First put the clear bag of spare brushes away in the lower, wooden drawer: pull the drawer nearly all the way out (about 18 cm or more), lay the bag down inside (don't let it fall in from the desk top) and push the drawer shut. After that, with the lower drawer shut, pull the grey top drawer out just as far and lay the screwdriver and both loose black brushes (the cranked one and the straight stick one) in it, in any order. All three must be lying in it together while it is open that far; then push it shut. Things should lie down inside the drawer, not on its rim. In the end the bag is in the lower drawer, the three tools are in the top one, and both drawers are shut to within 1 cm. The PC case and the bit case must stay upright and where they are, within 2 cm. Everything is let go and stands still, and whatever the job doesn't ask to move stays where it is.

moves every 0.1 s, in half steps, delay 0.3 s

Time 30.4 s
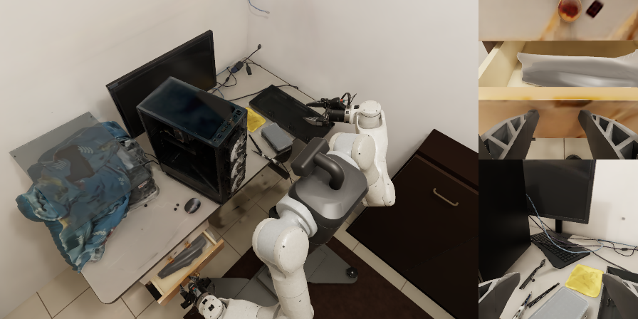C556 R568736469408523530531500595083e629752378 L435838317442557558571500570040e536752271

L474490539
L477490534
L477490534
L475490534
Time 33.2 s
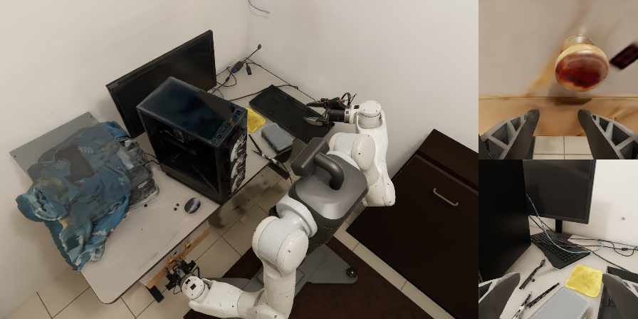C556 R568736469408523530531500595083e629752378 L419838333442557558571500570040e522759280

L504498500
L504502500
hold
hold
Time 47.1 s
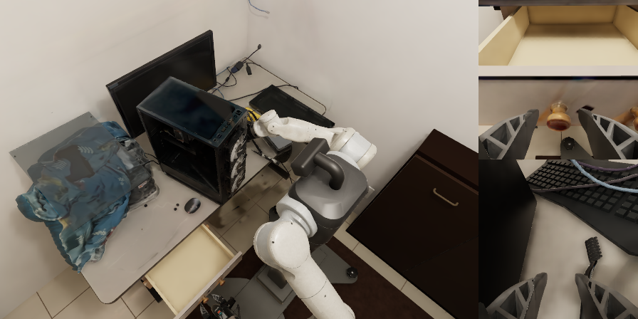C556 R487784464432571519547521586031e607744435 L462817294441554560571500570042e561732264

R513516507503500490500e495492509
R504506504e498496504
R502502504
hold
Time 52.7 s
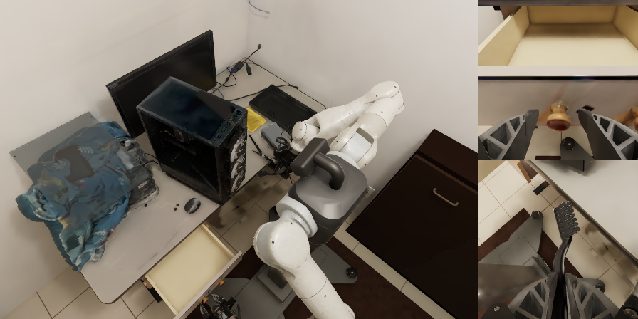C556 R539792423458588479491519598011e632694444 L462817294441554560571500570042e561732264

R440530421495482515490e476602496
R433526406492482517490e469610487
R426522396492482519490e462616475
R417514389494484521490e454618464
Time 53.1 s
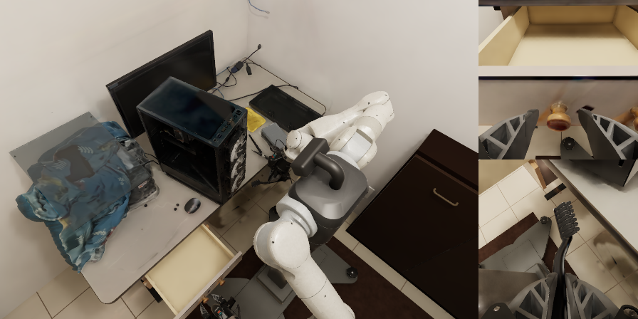C556 R529797410454584472478519596011e627712443 L462817294441554560571500570042e561732264

R415504381494486523490e447616453
R411490382494488523490e444610441
R413480384494490523490e441600429
R413468388494492523490e441588423
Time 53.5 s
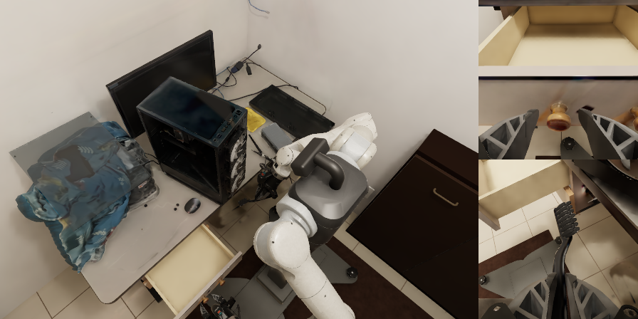C556 R514800391446576464464518592011e620732438 L462817294441554560571500570042e561732264

R420460395496494520490e442574421
R427454406496498518490e447560425
R438454421496500516490e453546430
R450458438497500514490e462532441
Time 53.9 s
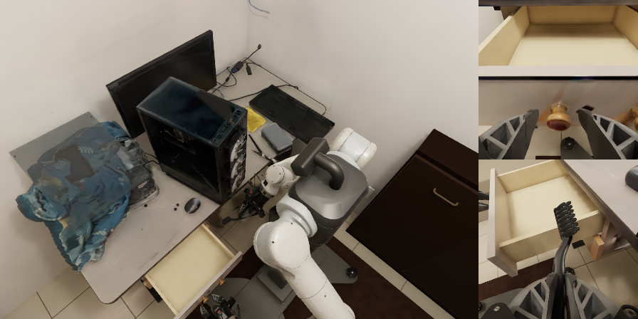C556 R495795368437565458455513589011e608752424 L462817294441554560571500570042e561732264

R464468455497500510490e470522457
R479480472e481512474
R493494489e491506489
R498498496
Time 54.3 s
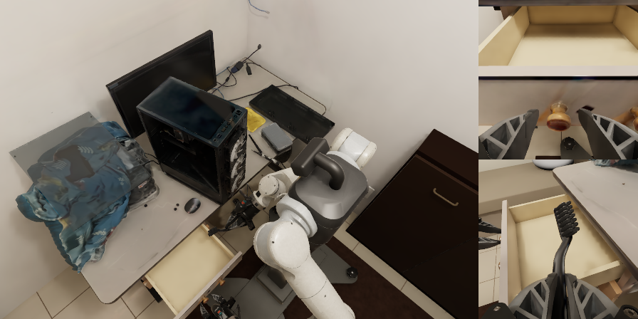C556 R483786354430557457454509588011e600761411 L462817294441554560571500570042e561732264

hold
hold
hold
R493502493e490502499
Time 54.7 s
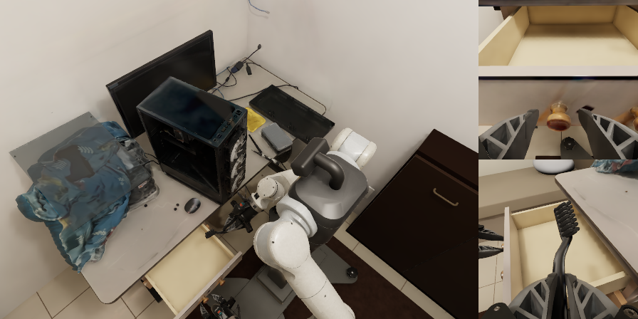C556 R481784352429556457454510588011e597762409 L462817294441554560571500570042e561732264

R474506478e466504499
R450512461498498500490e432504502
R430518444500496498490e402500503
R420526437506496497490e378490503
R416530438514496497490e366476505
R419540451524496496490e362462503
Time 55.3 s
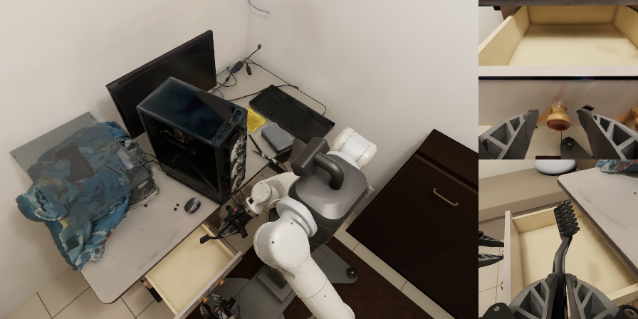C556 R474786345430556455453511588011e587762408 L462817294441554560571500570042e561732264

R419540471530498497490e369450498
R425540497534502499490e385444495
R433530516534504503490e405444495
R446520525528504503490e431452494
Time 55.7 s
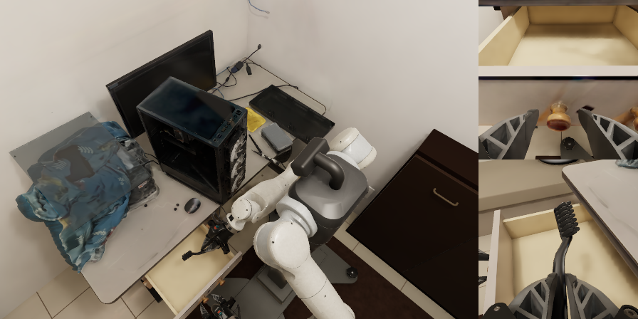C556 R458793333433562460452504588011e562758408 L462817294441554560571500570042e561732264

R464510521518504502490e459468496
R483504512508502501490e484486498
R496500502
hold
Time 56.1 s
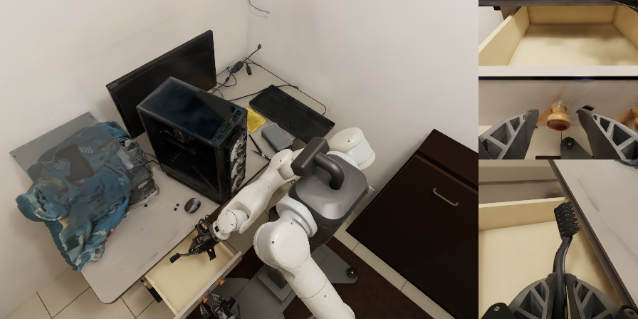C556 R446799335432569475454486588011e544748407 L462817294441554560571500570042e561732264

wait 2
R500510500
R500522500502500498490
R500532502504500496490
R500530500504502496490
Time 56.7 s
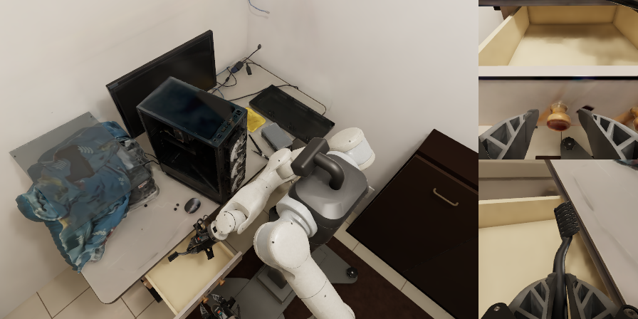C556 R445800336431569477455484588011e542747406 L462817294441554560571500570042e561732264

R500528500502502496490
R500526498502500496490
R502530500502500496490
R502530500502502496490
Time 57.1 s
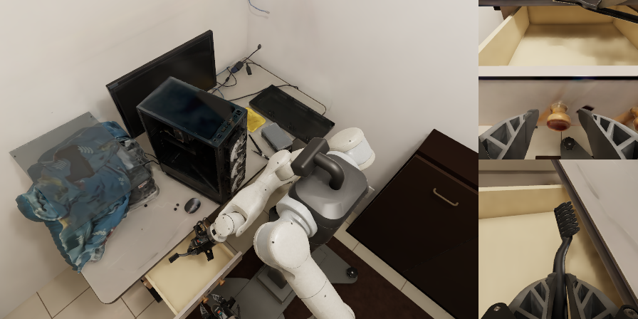C556 R444805337433571479455484588011e542747405 L462817294441554560571500570042e561732264

R502532500502502496490
R500530498502500496490e489494489
R500530500503500494490e489494489
R498528504
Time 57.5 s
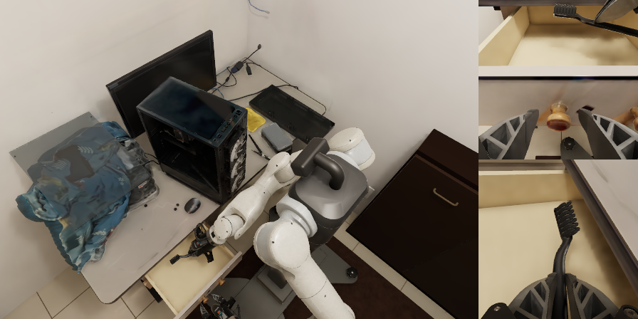C556 R445811337435573480455484588011e541747402 L462817294441554560571500570042e561732264

R500522502
R502524502
R500526498
R502532500
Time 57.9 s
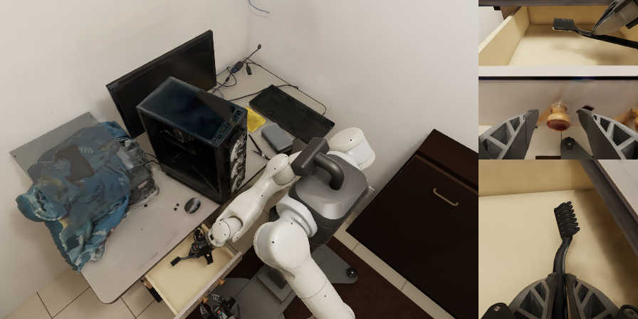C556 R445817337437576482455484588011e539746399 L462817294441554560571500570042e561732264

R502532500
R502528500
R502514500500500498514
R502504500500500498513
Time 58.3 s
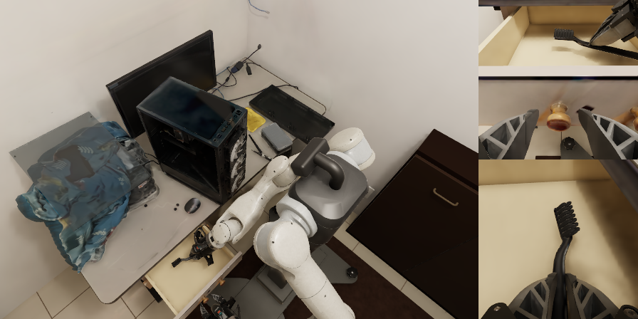C556 R444823337437575481455484588011e540747398 L462817294441554560571500570042e561732264

R500502498500500500510
hold
hold
hold
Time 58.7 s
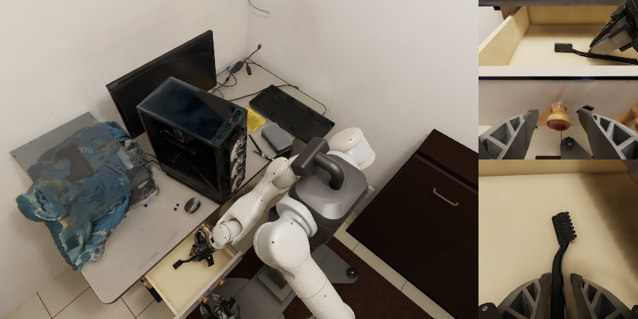C556 R445824337437576481455484588022e540747397 L462817294441554560571500570042e561732264

hold
R506470501500500500507
R510440503500500500507
R537426511492496503500
R570428516484494505500
R587434524482494506500
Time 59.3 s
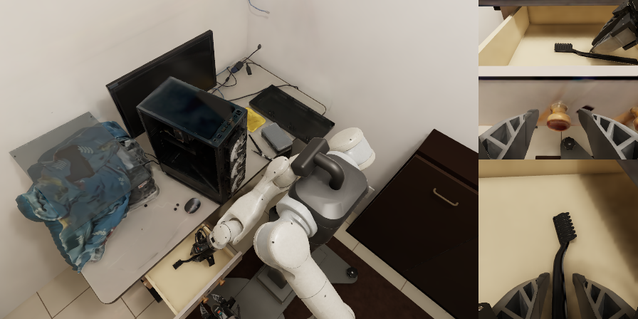C556 R446821337438576482454484588027e541747399 L462817294441554560571500570042e561732264

R590432516482492506500
R592436519484492505500
R592436519484492503500
R578444517484492503500
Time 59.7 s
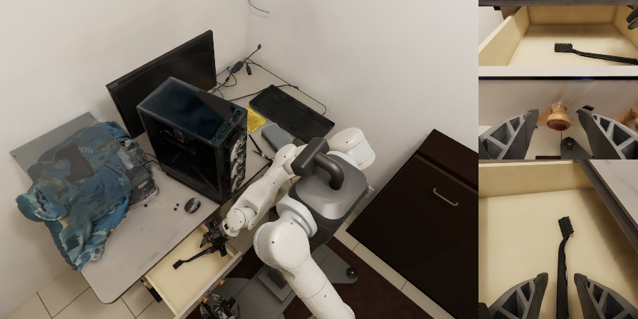C556 R460807341437572472451491587029e552749416 L462817294441554560571500570042e561732264

R563452512486494505500
R533474509494498503500
R510492499
hold
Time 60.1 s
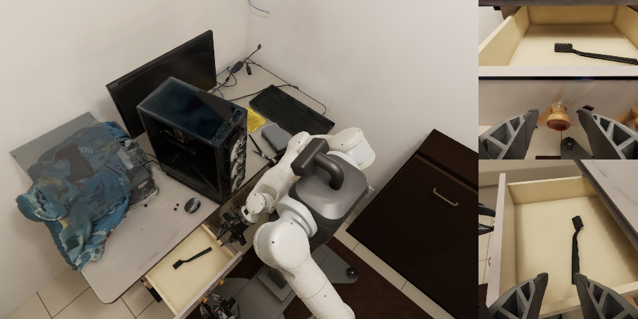C556 R477796344437567461447499585029e565748430 L462817294441554560571500570042e561732264

hold
hold
hold
R505502512500502500500e509498505
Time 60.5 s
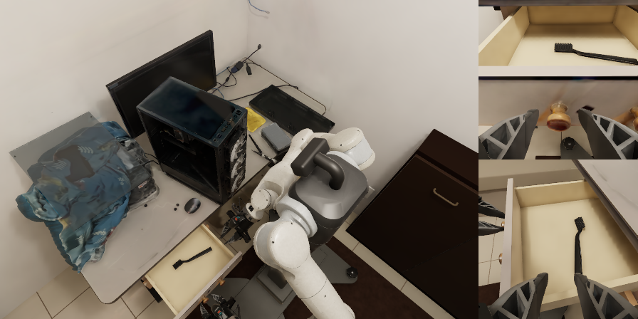C556 R480794345436566459446500584029e570746434 L462817294441554560571500570042e561732264

R522508540500510496500e530492521
R545514576499520492500e560484537
R565516596501524488500e583474544
R580514605501528486500e595464545
R582504603501530486500e598456541
R581500591501528488500e589454532
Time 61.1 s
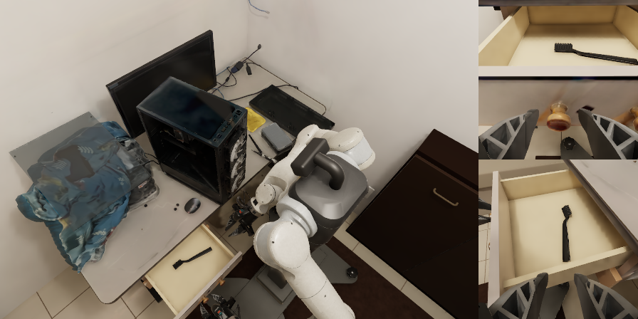C556 R489797359436570467457503590029e580743439 L462817294441554560571500570042e561732264

R567496570501522490500e572458521
R544498542501512492500e545472512
R515496515e518490504
R502498502
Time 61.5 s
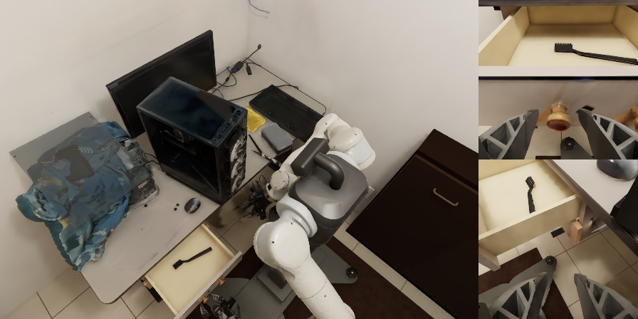C556 R503797377437575480475505597029e595736445 L462817294441554560571500570042e561732264

R502498500
hold
hold
hold
